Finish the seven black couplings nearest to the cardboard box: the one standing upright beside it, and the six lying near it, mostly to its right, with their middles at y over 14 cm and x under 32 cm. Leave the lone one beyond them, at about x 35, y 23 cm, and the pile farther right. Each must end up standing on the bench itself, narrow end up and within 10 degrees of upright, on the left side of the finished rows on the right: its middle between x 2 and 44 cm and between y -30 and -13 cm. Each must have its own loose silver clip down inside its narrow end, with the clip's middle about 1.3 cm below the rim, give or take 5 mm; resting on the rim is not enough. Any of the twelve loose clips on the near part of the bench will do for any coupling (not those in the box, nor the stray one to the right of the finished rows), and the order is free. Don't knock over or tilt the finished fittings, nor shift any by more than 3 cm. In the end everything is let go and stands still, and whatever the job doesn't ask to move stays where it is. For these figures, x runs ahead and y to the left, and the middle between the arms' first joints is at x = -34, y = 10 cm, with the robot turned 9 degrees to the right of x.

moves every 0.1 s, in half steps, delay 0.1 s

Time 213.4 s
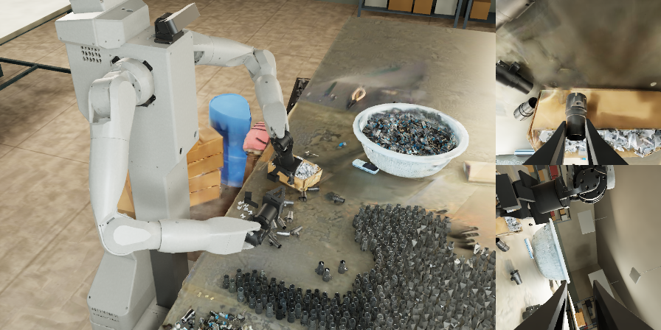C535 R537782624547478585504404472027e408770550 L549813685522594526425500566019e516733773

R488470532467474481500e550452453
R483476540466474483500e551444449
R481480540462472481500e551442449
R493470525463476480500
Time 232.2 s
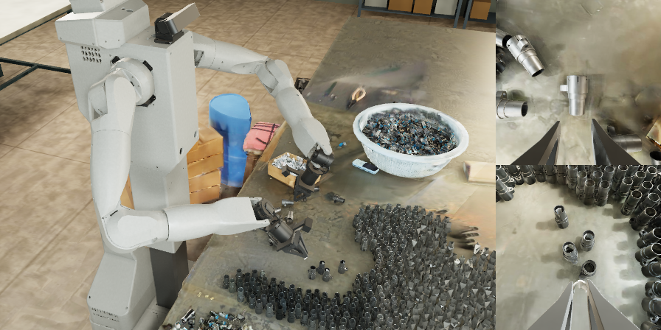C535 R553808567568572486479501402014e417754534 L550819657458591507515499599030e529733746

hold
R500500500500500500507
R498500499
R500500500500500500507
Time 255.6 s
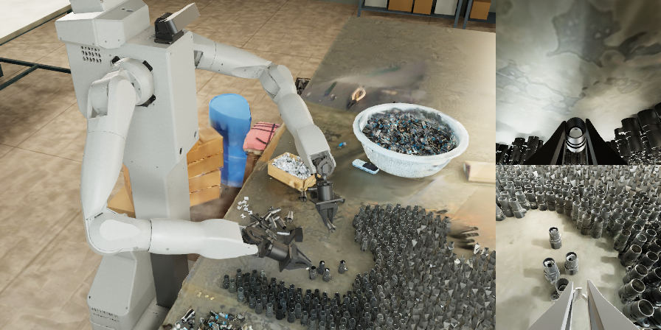C535 R556808557589547500502496400014e405757536 L578820618512591459596500529019e532734735

R518512515499500497500
R518508513
R517510517
R518512515
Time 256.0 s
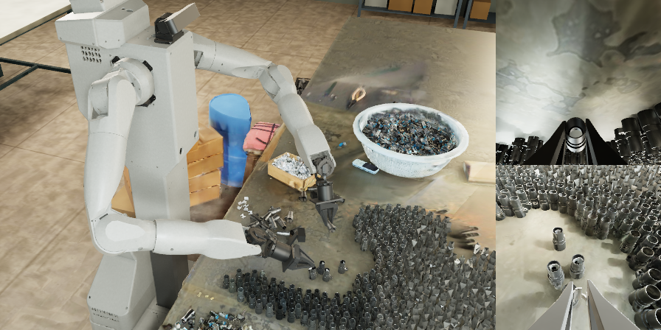C535 R559811560589546499502495400014e407760538 L578820618512591459596500529019e532734735

R516512515
R511506511
R510502508
R511504506
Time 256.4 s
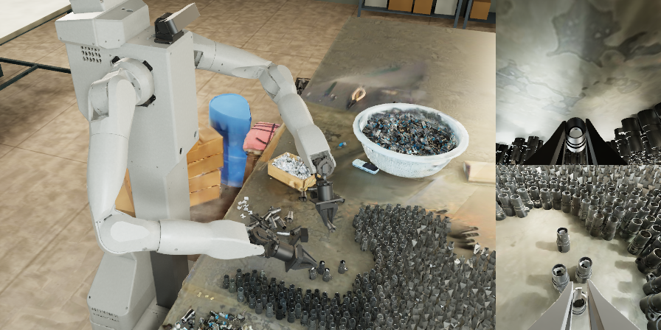C535 R561813562589546499502495400014e410761540 L578820618512591459596500529019e532734735

R508504507
R507502511
R505504510
R503504508
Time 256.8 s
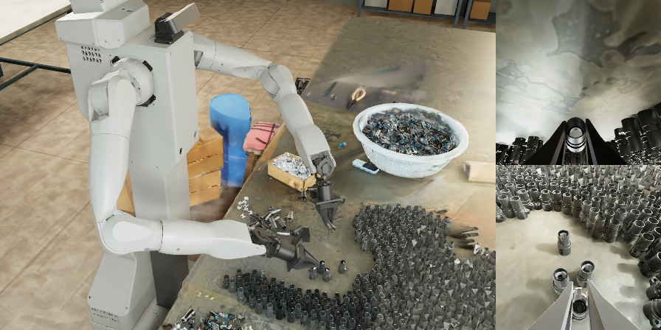C535 R563813562589545499502495400014e411762541 L578820618512591459596500529019e532734735

R502506507
R499510508
R499510508
R498506506
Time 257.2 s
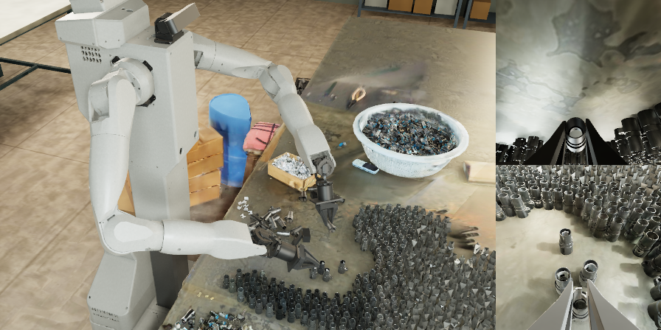C535 R563815563589546499502495400014e412763542 L578820618512591459596500529019e532734735

R499502504
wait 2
R497506501499498497500
R497508503
R497506501500500494500
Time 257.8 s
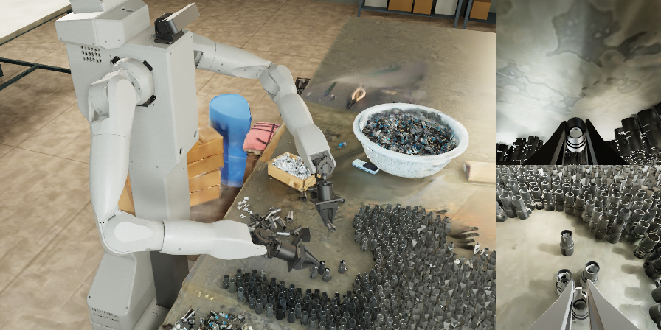C535 R564815564590544499502495400014e412763542 L578820618512591459596500529019e532734735

R497504501500500489500
R495506502500500489500
R493508502502500490500
R494506504501500487500
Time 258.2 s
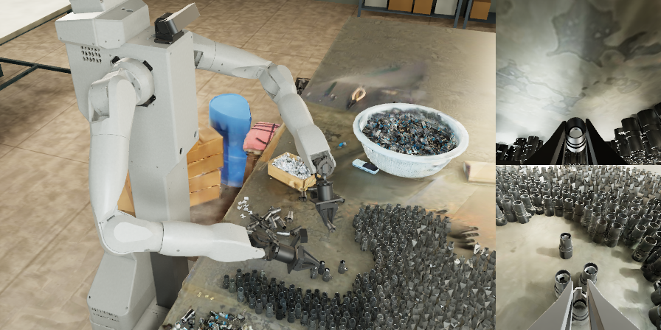C535 R564814563593538499502494400014e411764543 L578820618512591459596500529019e532734735

R494506504501500487500
R494506504500500489500
R497506503500500489500
R497506503500500494500
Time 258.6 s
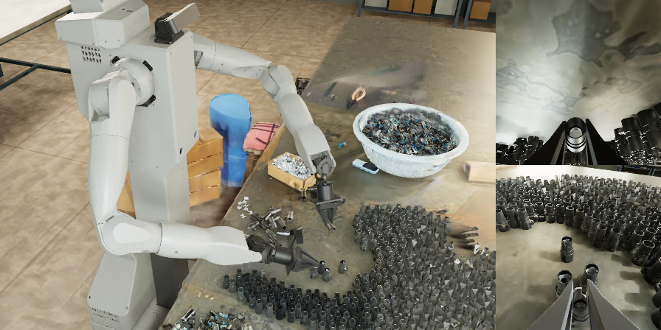C535 R563814564596529499501493400014e409765544 L578820618512591459596500529019e532734735

R497508503
R497506503502500501514
R497506503502500501510
R497506503501500503506
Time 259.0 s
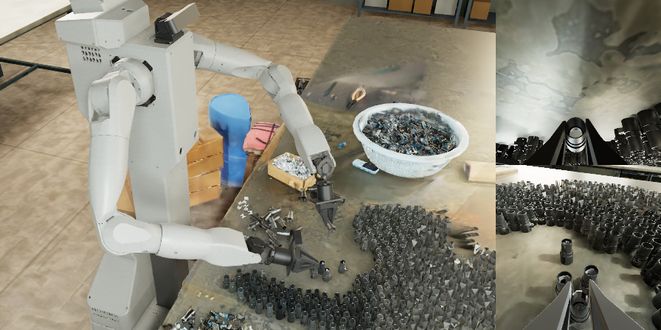C535 R563814564596527499501494400021e409765544 L578820618512591459596500529019e532734735

R497504501
hold
hold
R494490500
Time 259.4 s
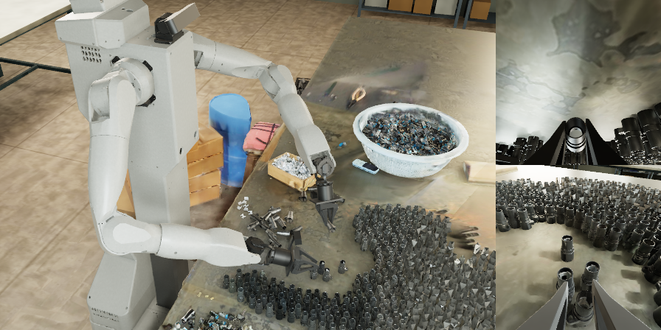C535 R563815564596527499501494400024e409765544 L578820618512591459596500529019e532734735

R487482501
R468472511500496504500
R454470519499494508500
R447480538498492510500
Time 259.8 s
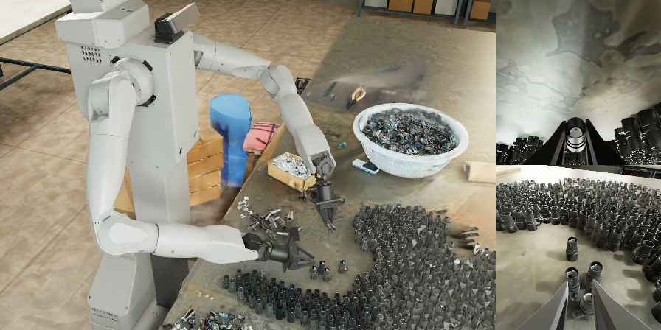C535 R559812566596529501503494400024e406764543 L578820618512591459596500529019e532734735

R449492551498492512500e465492491
R451498561499490515500e469496497
R468502546500492511500
R471500543499494508500
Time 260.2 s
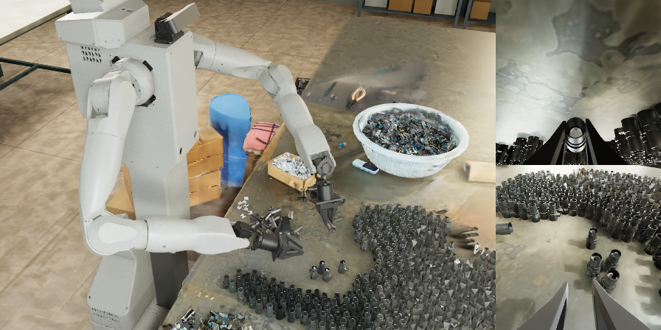C535 R550809576593537506509494401024e400761540 L578820618512591459596500529019e532734735

R467500543498494512500
R458496559497490514500
R468498550499492508500
R468500546499494508500
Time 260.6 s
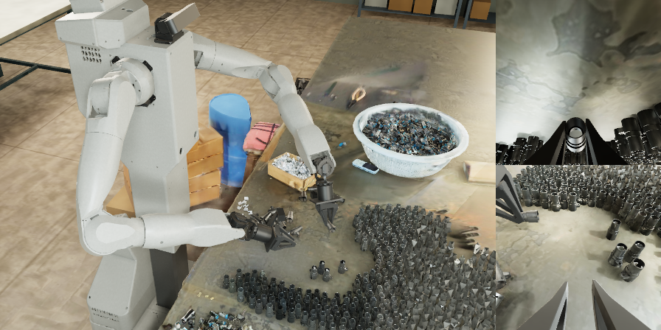C535 R544809585589544510515493401024e397761539 L578820618512591459596500529019e532734735

R462502550498492512500
R458498561499490515500
R469498548500492511500
R470498544498492510500
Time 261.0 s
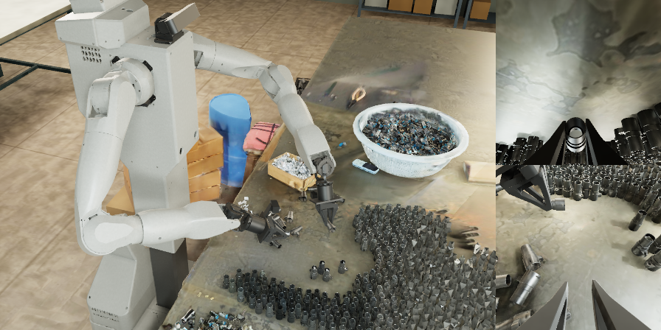C535 R537809595585551515520494402024e396760539 L578820618512591459596500529019e532734735

R464500550496490511500e490510509
R458498561497490514500e489512513
R468500550499492508500
R469500553499492508500
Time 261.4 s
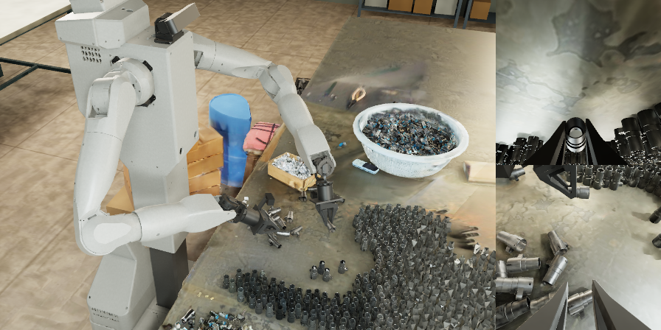C535 R530810605580558518527494404024e395761540 L578820618512591459596500529019e532734735

R464498555498490512500
R459496564497490514500
R472494551499492508500
R473496550499492508500
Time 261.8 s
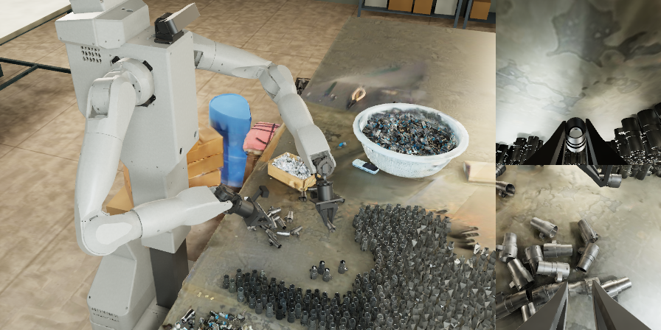C535 R523810615574564522533494406024e395763542 L578820618512591459596500529019e532734735

R465498553498490512500
R460498562497488514500
R473492550499490508500
R475492550497492507500
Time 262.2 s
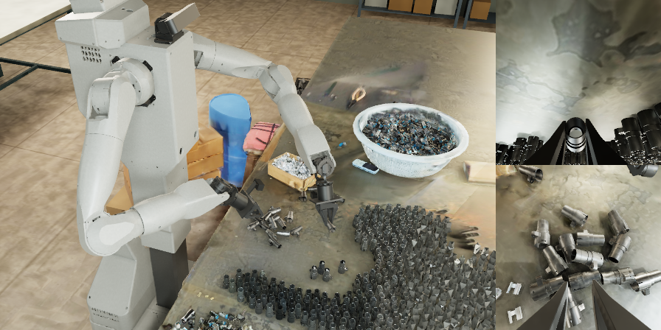C535 R516811625566570525540496408024e396765544 L578820618512591459596500529019e532734735

R468496552496490509500
R461496564498488512500e527508508
R471494553499490508500e530500499
R482488542496490505500
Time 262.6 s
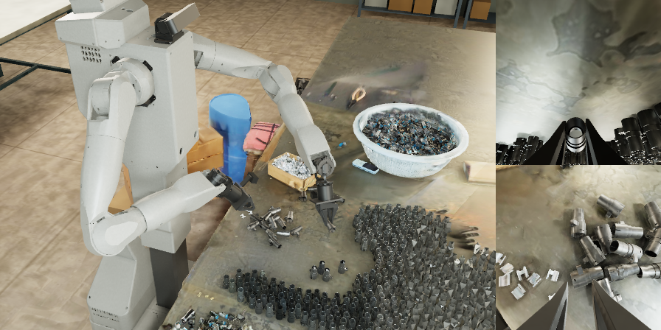C535 R508812637558576529546498411024e398768546 L578820618512591459596500529019e532734735

R484486543493490506500
R464494561496488511500
R472492556501490509500e538500502
R473496550499490508500e546494496
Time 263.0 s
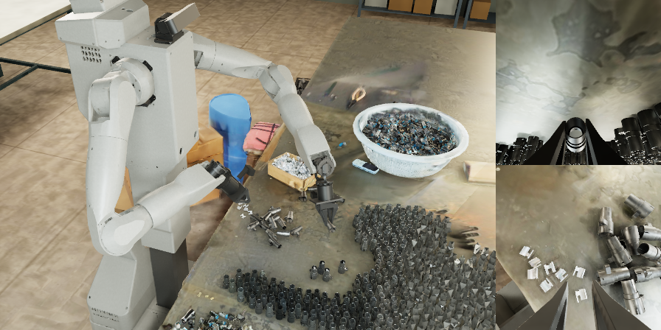C535 R503811646552580530552498415024e403770549 L578820618512591459596500529019e532734735

R477496545495490509500
R494486534493492502500
R487502544499492504500e542502507
R478522541500492506500e546492498
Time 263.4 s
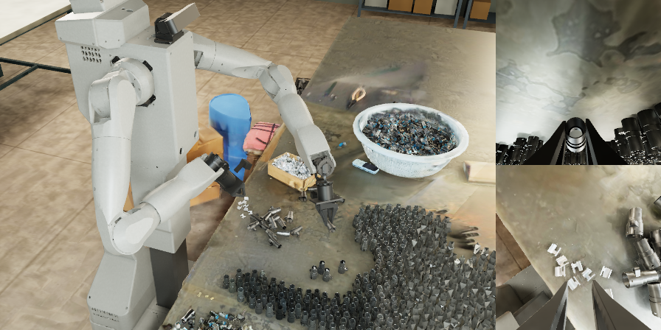C535 R498811655546584530557499418024e409771551 L578820618512591459596500529019e532734735

R500512517
R527506495498502495500
R515516501e537482486
R505518504e544476480
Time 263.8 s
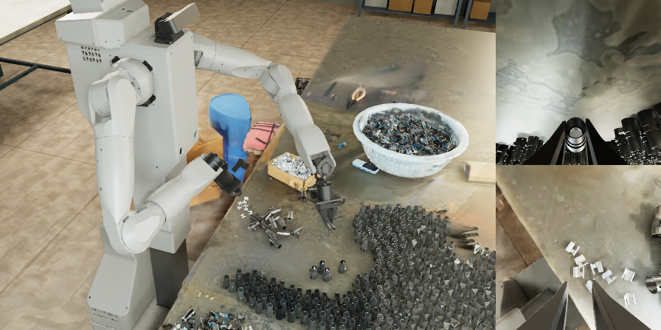C535 R496815659543585531559500419024e414770550 L578820618512591459596500529019e532734735

R511512498
R530502490498502495500
R515512495e530484490
R504510501e533480487
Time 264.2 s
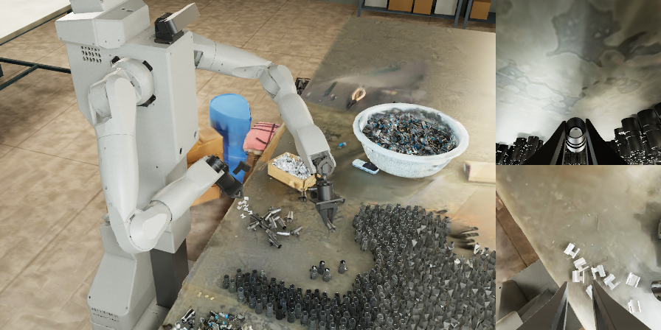C535 R497818659543585531559500419024e420767548 L578820618512591459596500529019e532734735

R506506500
R526500495498502493500
R513510499
R504508501e519490494
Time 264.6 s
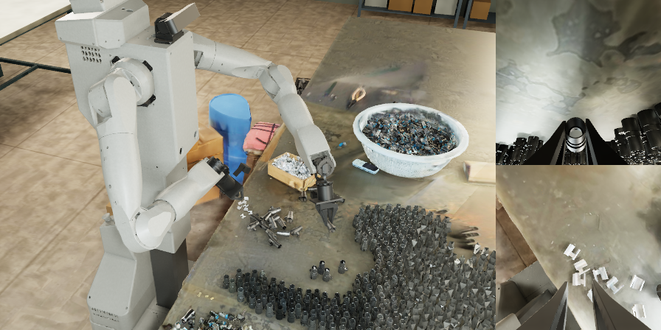C535 R498820659543585531559500419024e423765547 L578820618512591459596500529019e532734735

Re518488492
R508496497
R517492494
R508498497
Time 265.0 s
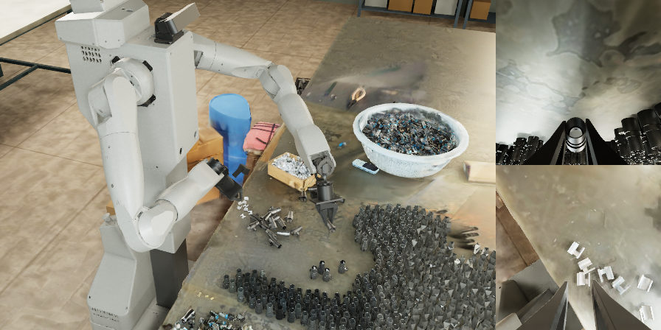C535 R497821660543585532559500419024e425764547 L578820618512591459596500529019e532734735

hold
hold
hold
hold
hold
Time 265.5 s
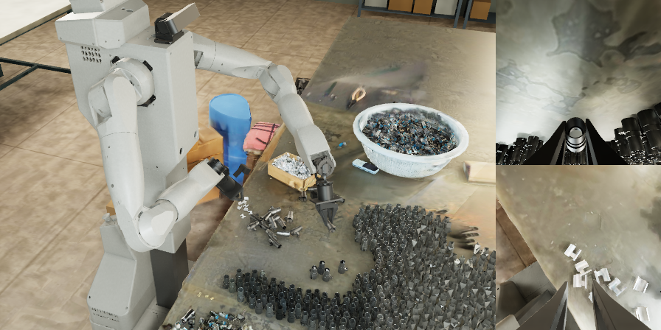C535 R497821660543585531559500419024e425764546 L578820618512591459596500529019e532734735

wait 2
R501508503 L498480495497498503500
R503516503 L495462492491496507500
R505520504 L496458488481492516500
R504520506 L498468493474488522500
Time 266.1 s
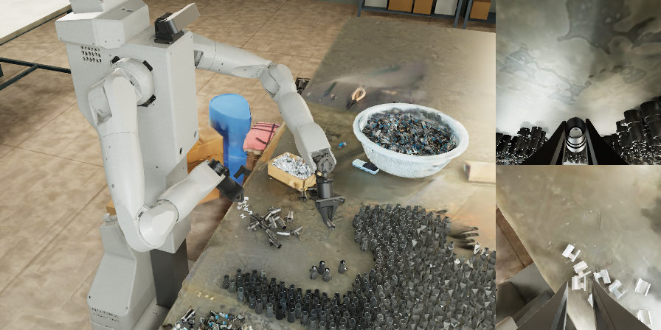C535 R498823660543585531559499419024e426764547 L577814616509589455595505530019e532734736

R504520506 L498480499473486526500
R503522508 L494492504475486527500e492506527
R500514504 L490494503475486527500e492506522
R499506504 L493486495476486525500
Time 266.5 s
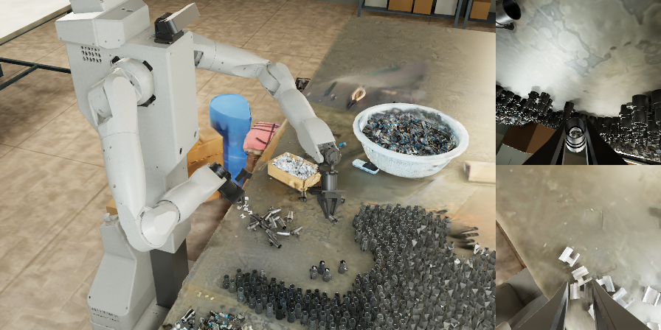C535 R499827660543585531559499419024e426765548 L577808613499579439589528536019e530735740

R497502501501500503495 L494482487476484525500
R497502501501500503495 L493486485476482525500
R498502499500500500494 L485494484475482527500
R498504499500500500494 L482502487477482528500
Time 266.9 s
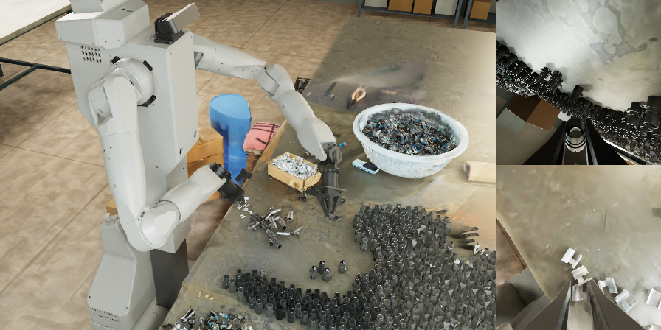C535 R499827661543585532559500419019e427765548 L576802610494567426578549538019e528738742

R500502500500502500494 L484504485479482528500
L487502484479482528500
Re507496498 L488500481479482528500
Re508494497 L483502477479480528500
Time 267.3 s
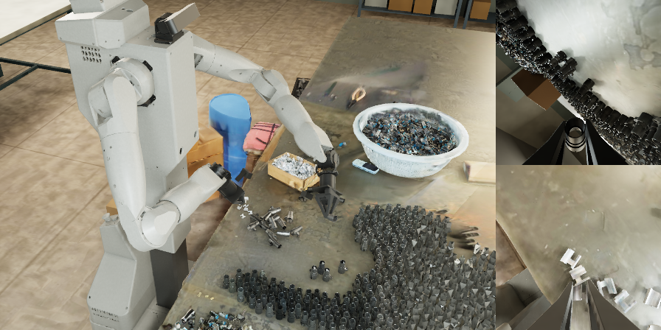C535 R499827661544584531559500419015e427765548 L574801607493552415561569538019e524744743

R498486499499498502495 L480504473480480529500
R498472499499498502507 L478508474480482529500
R499460502 L479508475483482528500
R500456504 L483506477484482526500
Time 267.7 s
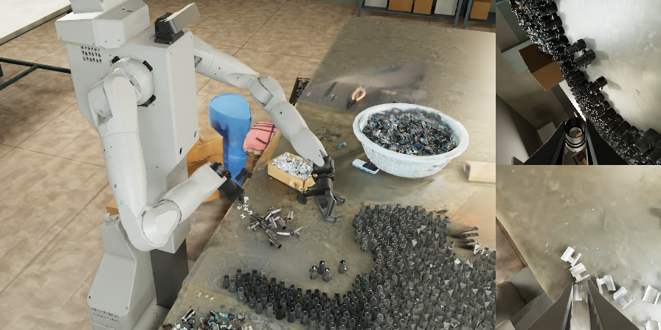C535 R499825661542585531559500419015e428764548 L572799602497539408541585534019e519751742

R501470503 L487506484489488517500
R500484500 L487506484491488518500
R498492499 L489502483490486520500
R500496500 L490498481488486519500
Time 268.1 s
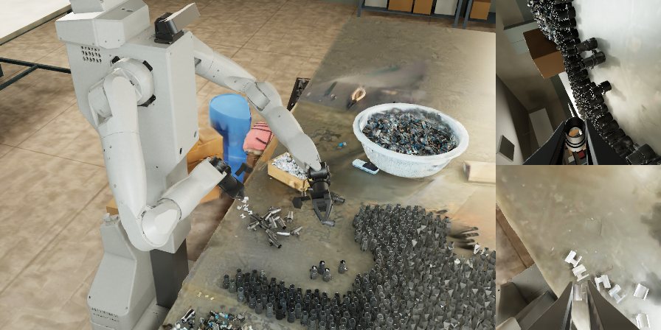C535 R499821661543585531559500419015e428764547 L571800599502531405525592531019e516756741

R500494500e513490494 L484506481491490518500
R499494502e515490495 L483506483490490520500
R504492501 L487504482490488520500
R504492501 L492504488494490515500
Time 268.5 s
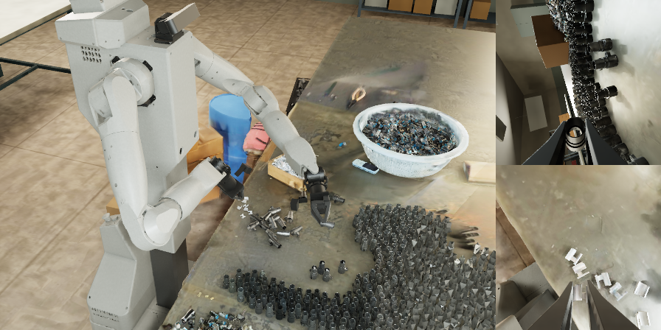C535 R499821661542585531559500419015e429763547 L570800596506525403510596525019e512759740

L492504493498496506500
L495502496
hold
hold
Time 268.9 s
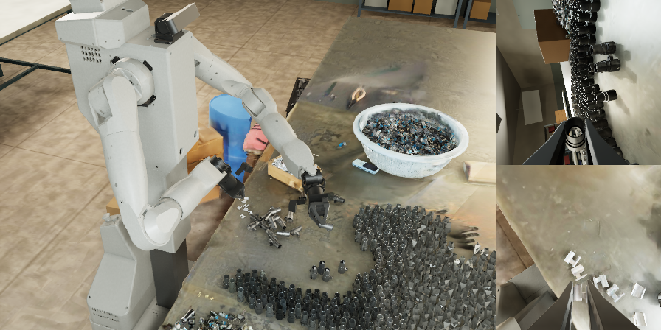C535 R499820661543585531559500419015e430762546 L569800595508524403505597524019e511761739

hold
R504498501505486498500
R509494504508472495500
R522494491508466490500
R536494484507466488500
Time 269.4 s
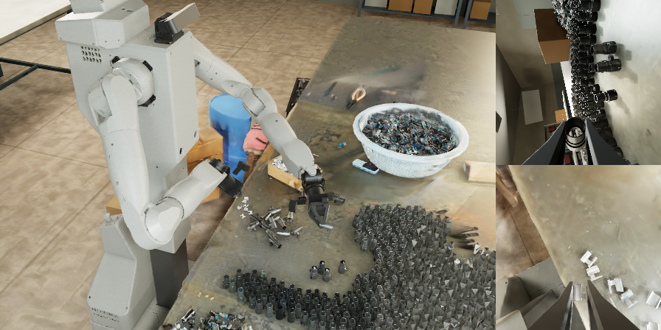C535 R497819664538582542570504429015e432759543 L569800595508524403505597524019e511761739

R534500485504464489500e519466477
R528502489504464491500e511480487
R522506493504466491500
R510512495502464494500
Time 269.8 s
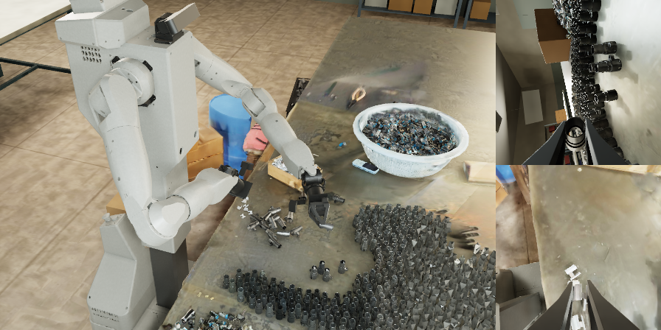C535 R503818663531577556586501450015e437751539 L569800595508523403505597524019e511761739

R522504493499462491500e520488499
R537494493500464489500e517498506
R526500499501464492500
R499516504498460499500
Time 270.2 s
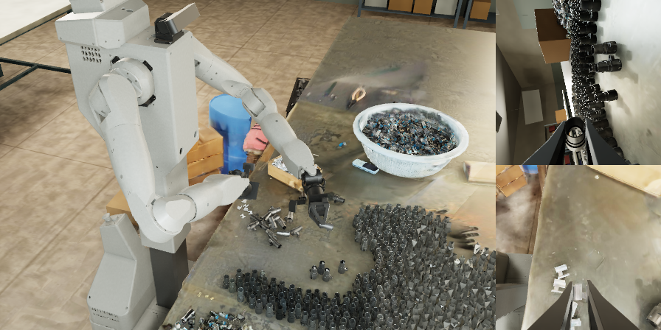C535 R506819662519575563597497474015e441748538 L569800595508523403505597524019e511761739

R515508501495462496500e528502517
R537492499495462492500e524510522
R527500502496464494500
R498518506494460500500
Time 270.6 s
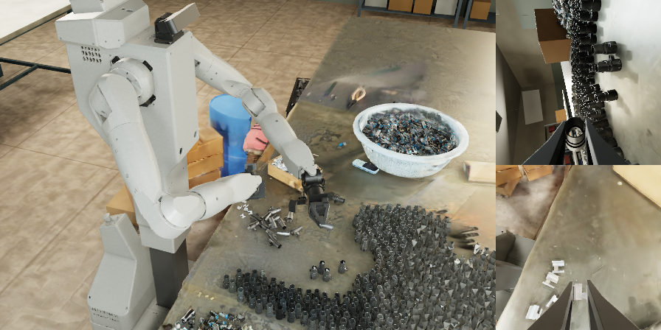C535 R509819661503577564600494502015e447747541 L569800595508523403505597524019e511761739

R510510502493462497500e534508530
R528498500491462495500e531514535
R526502504491466496500
R505518504489462502500
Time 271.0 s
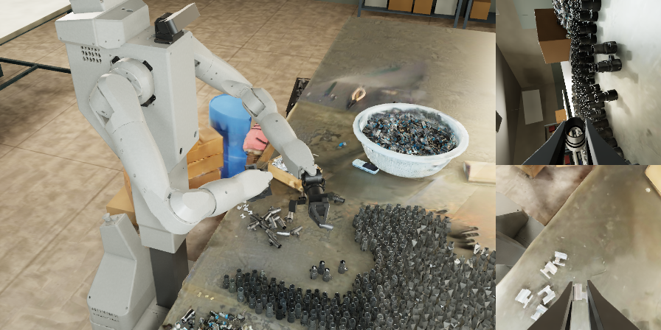C535 R511820661487580558595494529015e454747546 L569800595508523403505597524019e511761739

R509512505487462501500e539512545
R523506502485462499500e535520549
R520516510494480500500
R496536509497490503500
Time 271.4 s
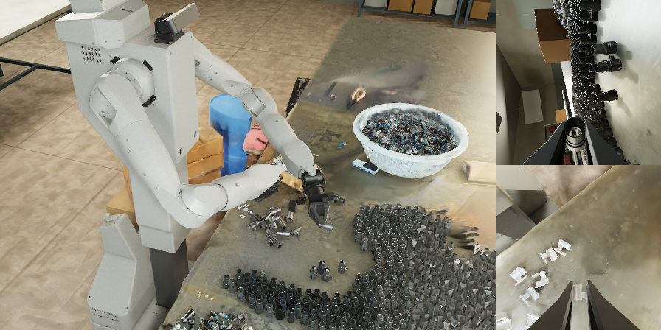C535 R513822661474585546585498553015e461748553 L569800595508523403505597524019e511761739

R490528503
R497516497e485520507
R501504498500502500514e486518503
R497504501500502500511
